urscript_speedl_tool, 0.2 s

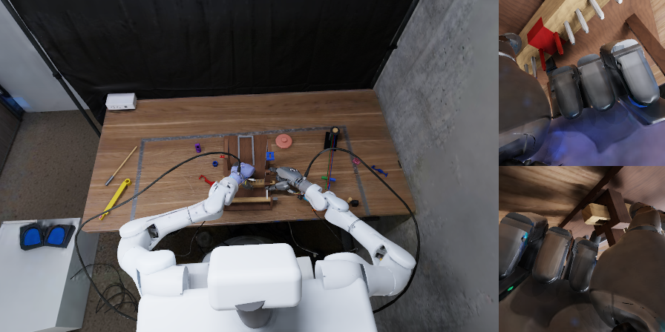R 89 1261 612, -57 82 -2, 3 0 -100, 49, tips -66 -137 238, -62 -195 238, -27 -148 136, -6 -149 133, 15 -156 127. L 16 1267 609, 10 99 -4, 3 3 100, 25, tips -53 155 228, -53 191 229, -23 156 128, -5 159 123, 14 165 116. Camera 1304, 0 87 48, 100 0 0

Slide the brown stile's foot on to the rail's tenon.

speedl(in_tool([0.000, 0.000, 0.000, 0.00, 0.00, 0.00]), a=5) # right
rq_move(116) # right
set_thumb([0.000, 0.000, 0.000]) # right
set_index([0.000, 0.000, 0.000]) # right
set_middle([0.000, 0.000, 0.000]) # right
set_ring([0.000, 0.000, 0.000]) # right
set_little([0.000, 0.000, 0.000]) # right
speedl(in_tool([0.001, -0.002, 0.002, 0.02, 0.00, -0.01]), a=5) # left
rq_move(173) # left
set_thumb([-0.005, -0.009, 0.003]) # left
set_index([0.000, 0.000, 0.000]) # left
set_middle([0.000, 0.000, 0.000]) # left
set_ring([0.000, 0.000, 0.000]) # left
set_little([0.000, 0.000, 0.000]) # left
